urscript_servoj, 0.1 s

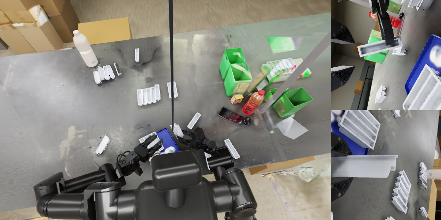R joints 20 -12 4 -131 10 39 46, 386 -89 119, 57 64 -52, 72 -69 -6, 38. L joints -27 75 -78 -136 -122 13 -19, 341 48 210, 65 -71 -27, 65 71 -27, 42. Camera -26 19 1268, 46 -2 -89, -9 -100 -2
servoj([0.3470, -0.2019, 0.0660, -2.2831, 0.1740, 0.6840, 0.8060]) # right
rq_move(160) # right
servoj([-0.4772, 1.3100, -1.3625, -2.3781, -2.1233, 0.2214, -0.3299]) # left
rq_move(150) # left

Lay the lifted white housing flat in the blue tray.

servoj([0.4504, -0.0637, 0.0775, -2.1399, -0.0127, 0.4094, 0.6974]) # right
rq_move(255) # right
rq_move(148) # left
